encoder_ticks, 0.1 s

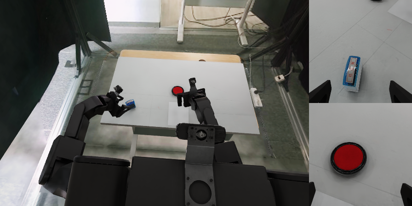R joints -22 -2 16 -79 -5 2 45, 565 -50 64, 78 27 -57, 32 -95 -1, 99. L joints 17 -37 -9 80 40 -49 -41, 470 259 80, 52 -61 -60, -77 -64 -2, 68. Camera -94 75 886, 58 4 -81, 7 -100 0
1798,2022,2232,1152,1992,2076,2561,99,2238,1631,1947,2961,2502,1493,1583,68

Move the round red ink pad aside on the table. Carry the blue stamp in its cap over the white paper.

1766,2015,2244,1204,1991,2078,2561,99,2282,1617,1923,2906,2514,1438,1579,70
